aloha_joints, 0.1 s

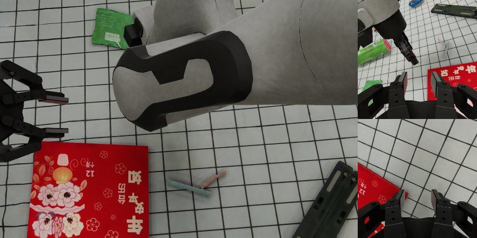R joints 7 22 19 -129 8 151 -48, 482 21 78, -5 19 -98, 36 -91 -19, 40. L joints -33 -15 41 -153 -56 132 107, 422 169 216, 18 -72 -67, -94 7 -33, 36. Camera 96 24 871, 42 -4 -91, -10 -100 0
[-0.584, -0.265, 0.718, -2.676, -0.975, 2.311, 1.876, 0.42, 0.130, 0.390, 0.331, -2.244, 0.140, 2.641, -0.842, 0.47]

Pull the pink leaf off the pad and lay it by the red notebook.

[-0.529, -0.241, 0.759, -2.657, -0.968, 2.261, 1.707, 0.42, 0.103, 0.273, 0.367, -2.403, 0.078, 2.667, -1.021, 0.47]
